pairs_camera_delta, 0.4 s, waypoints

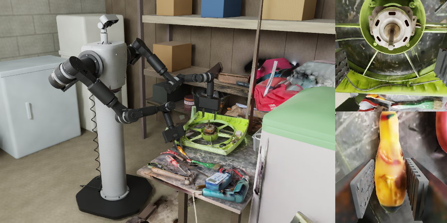R 76 241 2006, 35 94 5, -89 35 -28, 27. L 285 36 2074, 1 94 35, 84 18 -50, 80. Camera 936, 0 -94 -34

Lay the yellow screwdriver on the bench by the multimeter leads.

R: position x=+0 y=-11 z=-4 grip=-27 | L: position x=+0 y=+0 z=+0
